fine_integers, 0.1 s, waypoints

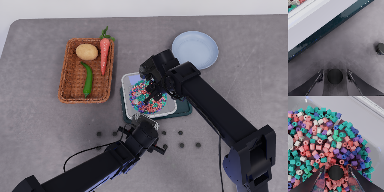R 479 -48 65, 28 27 -92, 68 -73 -1, 24. L 327 -12 17, 50 -29 -82, -51 -86 0, 24. Camera 143 4 774, 40 -1 -92, -4 -100 0
47900,-4789,6532,-27298,-10761,-5534,2419,32694,-1198,1662,27489,-7604,8740,2417

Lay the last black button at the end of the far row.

47867,-4732,6272,-27256,-10854,-5658,2365,32673,-1141,3152,27518,-7715,8628,2316
